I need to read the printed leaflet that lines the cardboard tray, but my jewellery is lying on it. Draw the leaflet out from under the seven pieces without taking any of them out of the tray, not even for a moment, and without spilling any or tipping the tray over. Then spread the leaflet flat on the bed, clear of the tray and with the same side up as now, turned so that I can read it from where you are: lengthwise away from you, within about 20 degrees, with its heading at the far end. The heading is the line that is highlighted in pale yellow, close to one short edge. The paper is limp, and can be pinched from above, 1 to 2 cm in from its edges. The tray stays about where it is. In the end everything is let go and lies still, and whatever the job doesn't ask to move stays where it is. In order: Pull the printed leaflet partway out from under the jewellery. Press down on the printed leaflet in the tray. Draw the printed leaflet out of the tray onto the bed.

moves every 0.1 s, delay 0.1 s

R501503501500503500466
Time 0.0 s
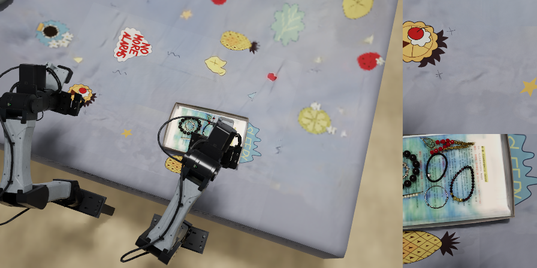C573 R506764322517588545595498468098 L390765364516588545595499468098

R502506503500505500466
R505514507500512500482
R506521511500519501500
R510529515501529501500
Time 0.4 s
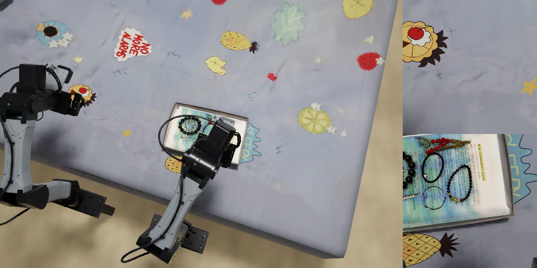C573 R506767323519588543593498463065 L390765364516588545595499468098

R514532518503537500500
R519535521503543499500
R522537523504548498500
R524539525503551498500
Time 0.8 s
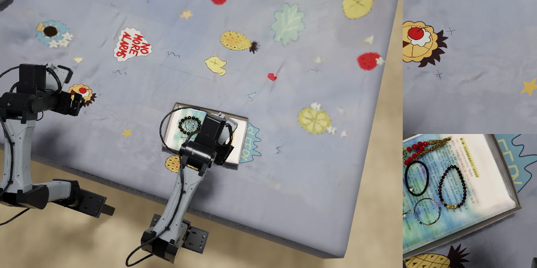C573 R507779328529590534578498437065 L390765364516588545595499468098

R523541523503552498500
R523540521504552497500
R522540519504552497500
R520539517503551496500
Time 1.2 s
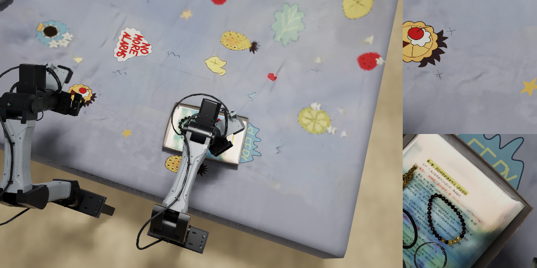C573 R513793336540590516541497409065 L390765364516588545595499468098

R519536517503549496500
R516528515503543496500
R513523510502537496500
R509515503501528496500
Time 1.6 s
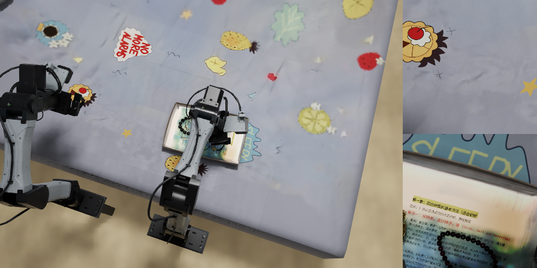C573 R518806344544590498498499400065 L390765364516588545595499468098

R507510498499521496500
R504505494498513497500
R503501493497508497500
R503500492496505497500
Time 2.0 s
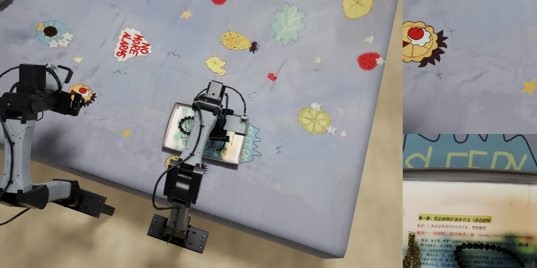C573 R519810346543590493479503402065 L390765364516588545595499468098

R503500492495503498500
R503500493495502498500
R503500493495501498500
R502501493496501498500
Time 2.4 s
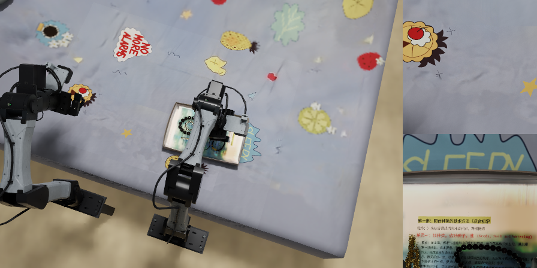C573 R520810346544589492476502403065 L390765364516588545595499468098

R501501495497501499500
R501500497
hold
hold
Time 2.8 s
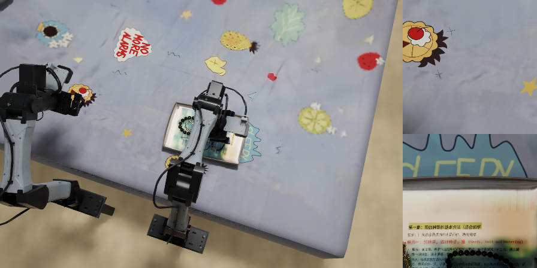C573 R520810344545589488475500403065 L390765364516588545595499468098

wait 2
R501503500
R502507499
R505518498
R507529495
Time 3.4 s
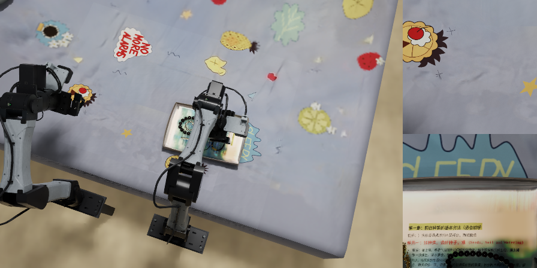C573 R520811344545589488475500403065 L390765364516588545595499468098

R511538492
R514541494
R515540497
R514539499502499499500
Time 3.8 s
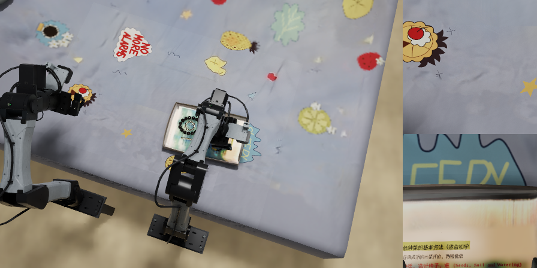C573 R523821340544589486474498404065 L390765364516588545595499468098

R512534501
R511528501
R509521502
R508517501
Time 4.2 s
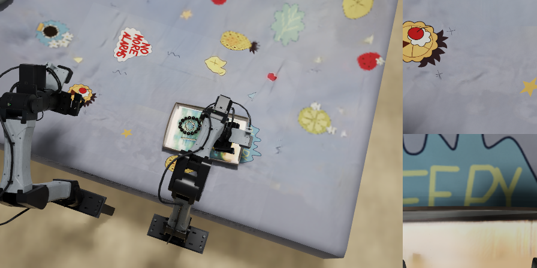C573 R526831340545588486473498404065 L390765364516588545595499468098

R506514500
R504512498
R503509497
R502507496
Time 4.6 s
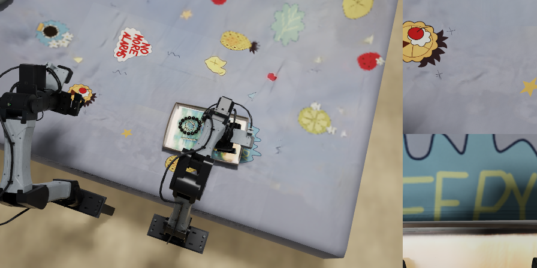C573 R527833341545588488474500404065 L390765364516588545595499468098

R502507496
R501507496
R501507496
R501506496
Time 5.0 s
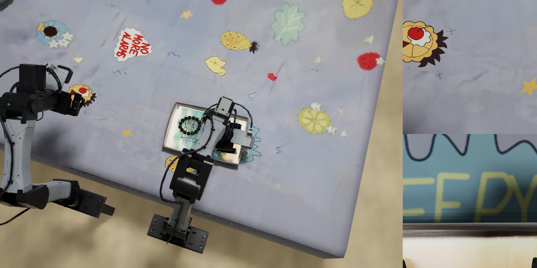C573 R528834341545588488474500403065 L390765364516588545595499468098

R500504497
R500503497
R500503497
R500502497
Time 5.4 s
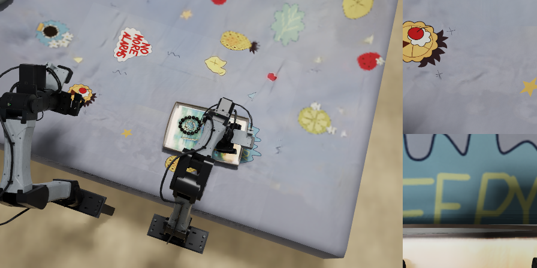C573 R528834340546588489475501403065 L390765364516588545595499468098

R500502497
R499502497
R499502497
R499501497
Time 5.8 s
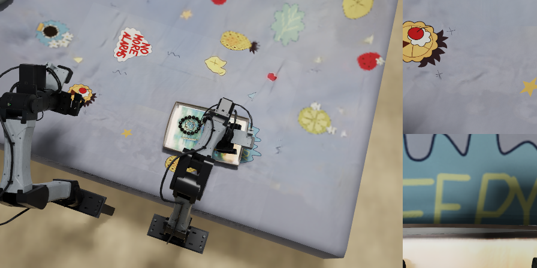C573 R528835340546588489475501403065 L390765364516588545595499468098

R499501497
R499501497
R499501497
R499501498499500501460
R499501498499500501460
R497502496498500502460
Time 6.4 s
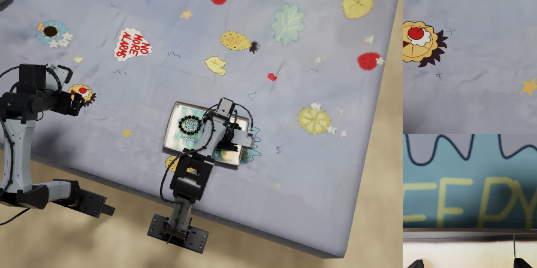C573 R529835340547588489475501403042 L390765364516588545595499468098

R495502499499499502463
R496501500499499502463
R496501499499499502463
R496501500
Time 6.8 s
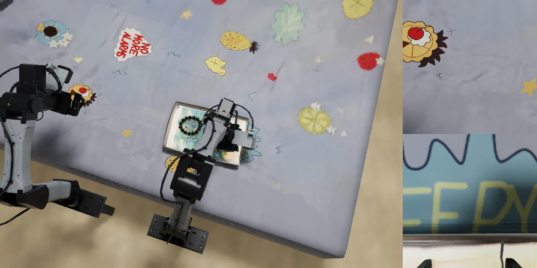C573 R529835340546588488474501403038 L390765364516588545595499468098

R496501500
R496501500
R496501500
R497501500
R498501500
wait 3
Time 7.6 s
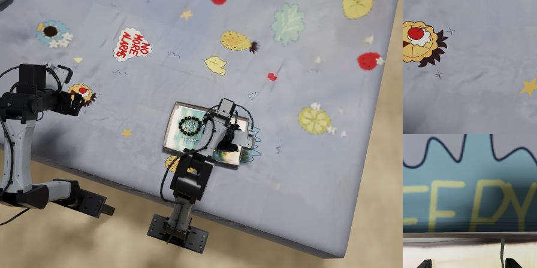C573 R529835339546588488474500403038 L390765364516588545595499468098

hold
R500498500
R499495500
R498489500500500499490
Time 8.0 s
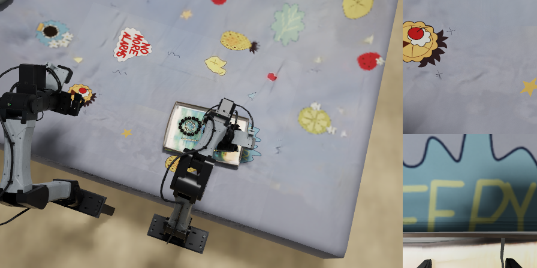C573 R529835339546588487475499403038 L390765364516588545595499468098

R498483501
R496473503501500497490
R495463505502500495490
R493453507503499493490
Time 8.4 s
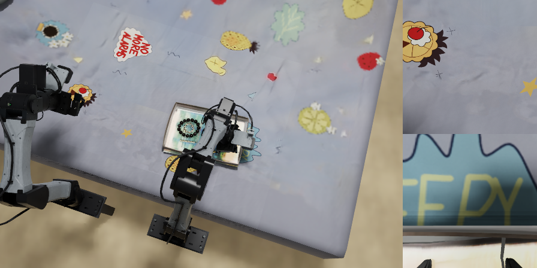C573 R527833338543589484475494403038 L390765364516588545595499468098

R494444511506499491490
R495435513508498488490
R496430513509498486490
R497429512508497484490
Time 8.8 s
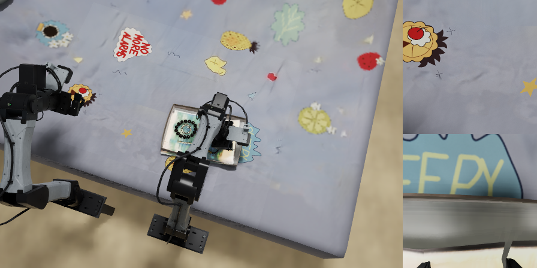C573 R522824339543589482479491403038 L390765364516588545595499468098

R499430510507496483490
R501429509508495481490
R502427508508494479490
R504424507509492478490
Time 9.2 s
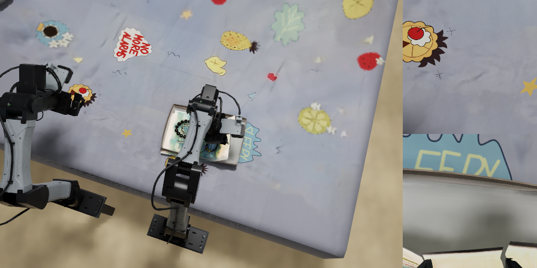C573 R517811341549586485487490401038 L390765364516588545595499468098

R505422506509491477490
R507421505509490477490
R508420505509489476490
R509419505510488477490
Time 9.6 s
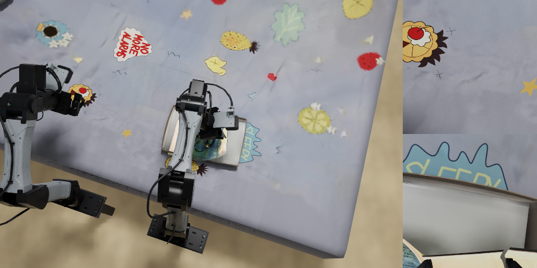C573 R514797343559580491497492400038 L390765364516588545595499468098

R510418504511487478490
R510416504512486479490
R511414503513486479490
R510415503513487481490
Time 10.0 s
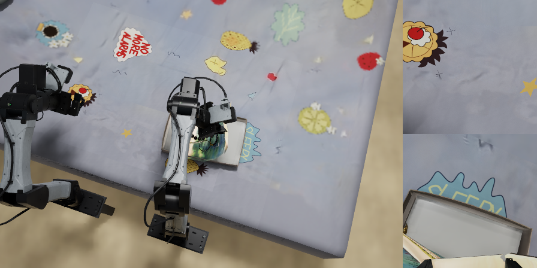C573 R513782343568573502512491401027 L390765364516588545595499468098

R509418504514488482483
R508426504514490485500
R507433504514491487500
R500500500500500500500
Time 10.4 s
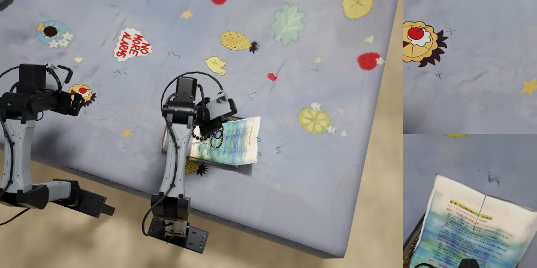C573 R514767343572568513526490404000 L390765364516588545595499468098

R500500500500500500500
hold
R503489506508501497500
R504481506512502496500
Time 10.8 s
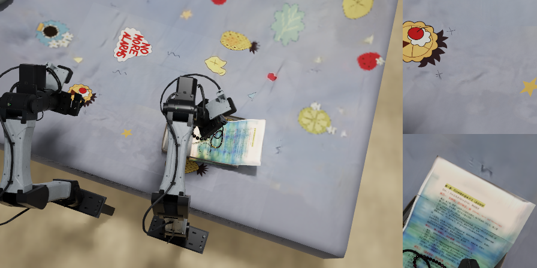C573 R513771342570571508530481406000 L390765364516588545595499468098

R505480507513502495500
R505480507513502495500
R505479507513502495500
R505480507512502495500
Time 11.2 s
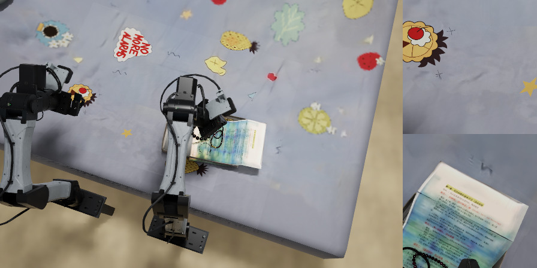C573 R513771342569572508530482406000 L390765364516588545595499468098

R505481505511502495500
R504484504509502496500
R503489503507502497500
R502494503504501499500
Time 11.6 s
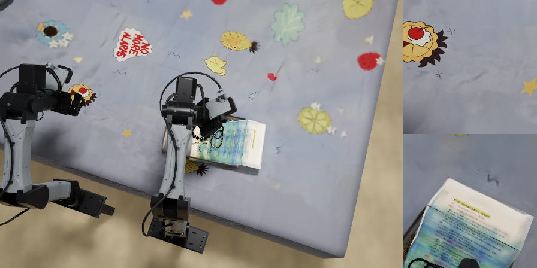C573 R514767343572568513529488405000 L390765364516588545595499468098

R501498502
hold
hold
hold
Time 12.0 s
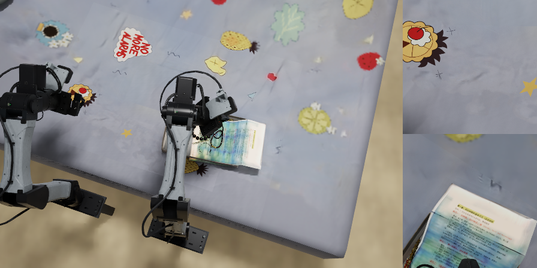C573 R514766344573567514528490404000 L390765364516588545595499468098

hold
hold
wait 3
R499508500500502502500
R500514500500505503500
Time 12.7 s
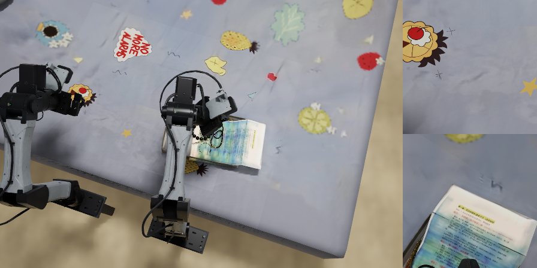C573 R514765344573567515528491404000 L390765364516588545595499468098

R501532500501511507500
R501549500502516511500
R502569500502521516500
R502579502503525519500
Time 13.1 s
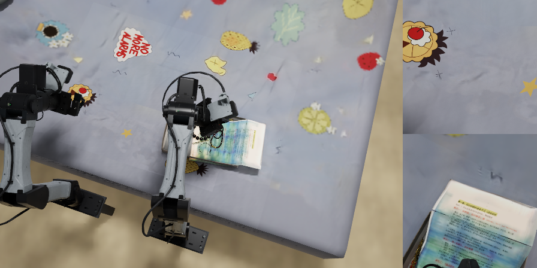C573 R515771343571570510518496402000 L390765364516588545595499468098

R501582504505527520500
R500580504507527520500
R499577503506524518500
R499574503506520516500
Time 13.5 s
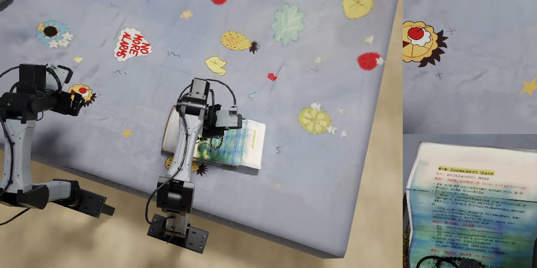C573 R516793343559581497493501400000 L390765364516588545595499468098

R500569505504514512500
R501565505502509508500
R502560506501505505500
R502558505500502504500
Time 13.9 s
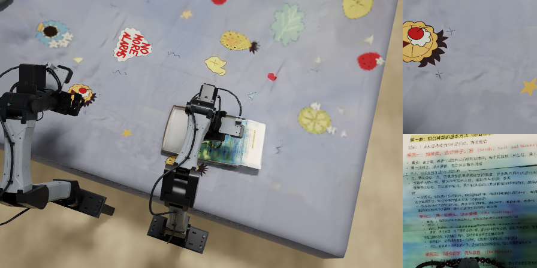C573 R518811344550586493478505403000 L390765364516588545595499468098

R502551504499501503500
R502545503
R501536502
R500531499498500502500
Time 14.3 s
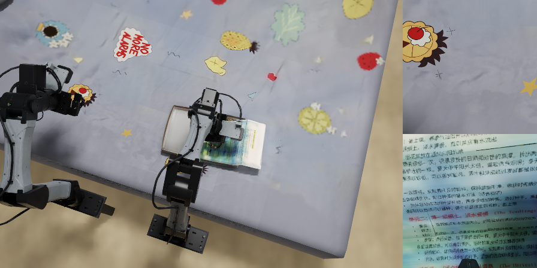C573 R519823346549587494477507403000 L390765364516588545595499468098

R499526496497500503500
R499523494496500503500
R498520493495500503500
R498519491495500503500
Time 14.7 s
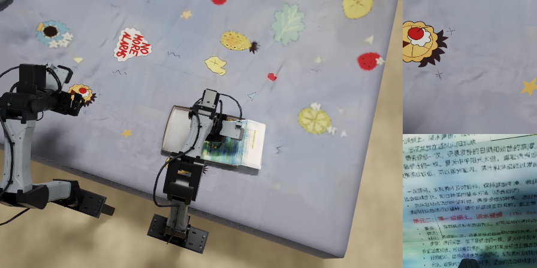C573 R519826348550587496477509403000 L390765364516588545595499468098

R497518490494500503500
R497518489494500503500
R497518489494500503500
R497515490495500503500
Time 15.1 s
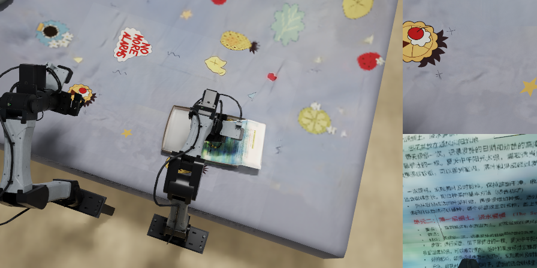C573 R519827348550587496476509403000 L390765364516588545595499468098

R498509494497499502500
R499503498
hold
hold
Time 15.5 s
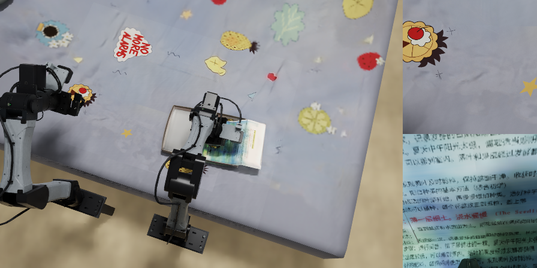C573 R519831346548588493476505403000 L390765364516588545595499468098

hold
hold
R500500498498500501500
R500500495497500501500
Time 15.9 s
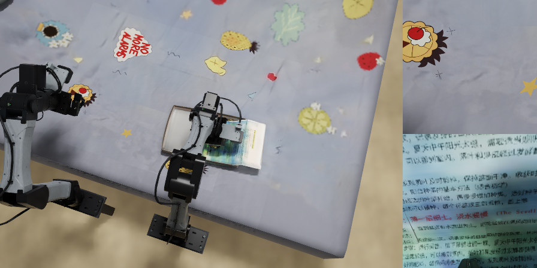C573 R519831346548588493477505403000 L390765364516588545595499468098

R500503491493499502500
R500506487490498503500
R499509488491498503500
R499509491493499503500
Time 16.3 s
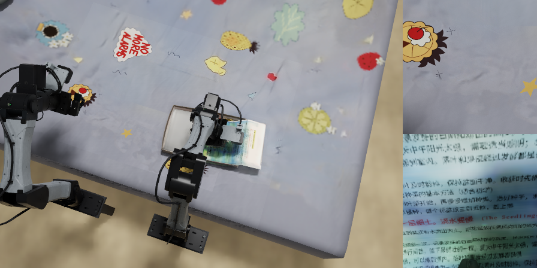C573 R519832343546588488477499403000 L390765364516588545595499468098

R499506495496499502500
R499506496497499501500
R499504497
R499504497
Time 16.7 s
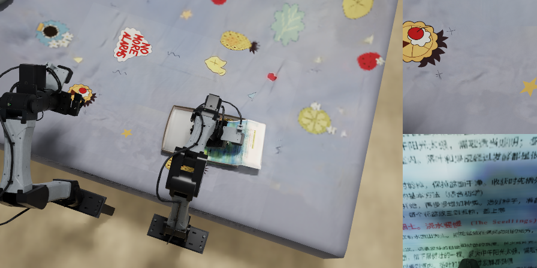C573 R519834342545588486478496402000 L390765364516588545595499468098

R499503498
R499503498
R499503498
R499503498
R499503498
R499503498
R499502498
R500502498
R499502498
R500502499
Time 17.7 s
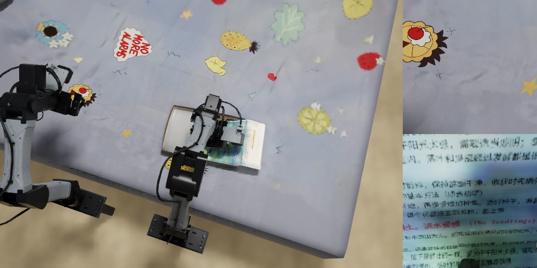C573 R519834342545588486479495402000 L390765364516588545595499468098

R500501499
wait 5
R498501499
R497500499
R494499500
R492499500
R491499500
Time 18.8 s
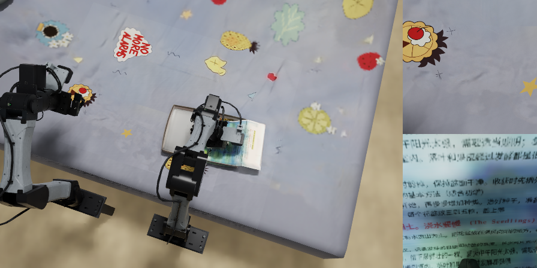C573 R519834342545588485479495402000 L390765364516588545595499468098

R489498501
R486498501
R485498502
R486499502
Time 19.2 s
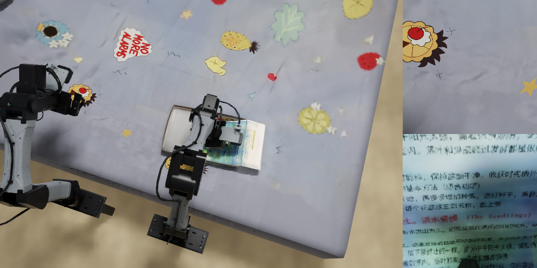C573 R518834341547587484479493402000 L390765364516588545595499468098

R488499503501501503500
R490499504502501503500
R490498504502501503500
R490498504502500503500
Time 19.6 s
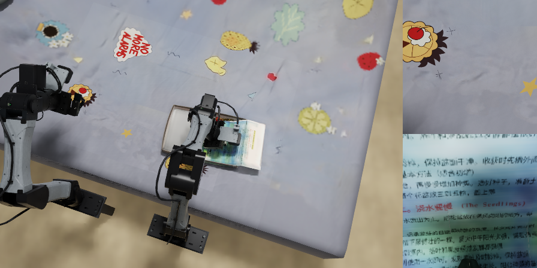C573 R517834341547587483478493403000 L390765364516588545595499468098

R491498504502500503500
R500500500500500500500
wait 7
R499500500
R499502500
R498503500
R497505501
R494507501
R491508502
R486508503
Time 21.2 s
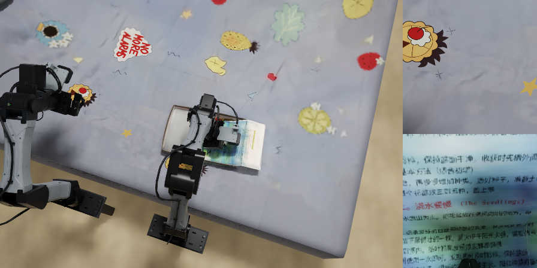C573 R516834341548586482479492403000 L390765364516588544595499468098

R482509505
R480509505501500503500
R478510506501500504500
R478510506502501506500
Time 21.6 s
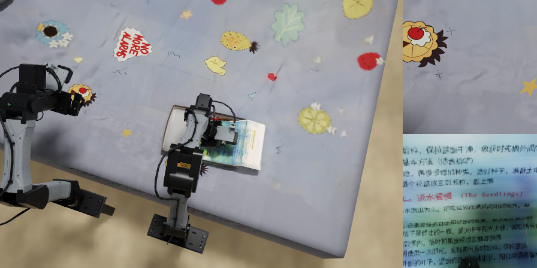C573 R515834341552583481478492403000 L390765364516588544595499468098

R478510506502501506500
R477511507502501507500
R477511507502500507500
R477511507502500508500
